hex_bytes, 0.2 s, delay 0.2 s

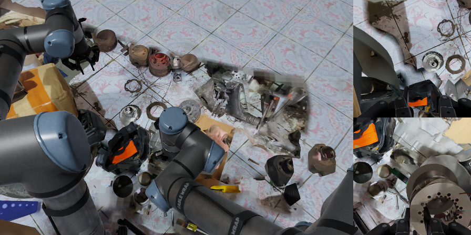R -9 930 320, 0 100 0, 96 0 27, 24. L -343 827 645, 1 100 -2, 91 0 42, 38. Camera 1254, 0 89 47, 100 0 0

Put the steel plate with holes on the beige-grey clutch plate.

7D77D4773800800800FFA80080080080080080091A
